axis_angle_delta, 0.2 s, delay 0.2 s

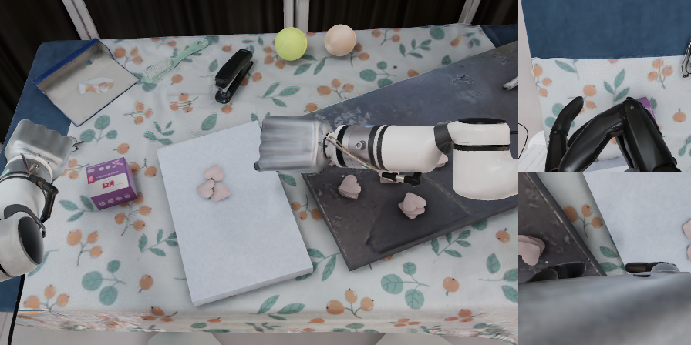R 418 29 74, 10 1 -99, 9 100 2, 45, tips -14 92 126, -24 130 141, -27 82 85, -45 82 84, -55 84 61. L 371 417 105, -13 11 -99, 99 -2 -13, 54, tips 32 86 125, 48 131 135, 39 81 78, 58 80 75, 65 81 52. Camera 21 16 740, 50 8 -86, 4 -100 -7

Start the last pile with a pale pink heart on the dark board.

right position: 0.6 6.3 -0.7; rotation: -0.12 -0.47 0.87 3.6; gripper: 4.4; thumb: 0.0 0.0 -0.1; index: 0.0 -0.1 0.0; middle: 0.0 0.0 0.0; ring: 0.0 0.0 0.0; little: 0.0 0.0 0.0
left position: 0.0 0.0 0.0; rotation: 0.25 -0.09 -0.96 0.1; gripper: 5.5; thumb: 0.0 0.1 -0.1
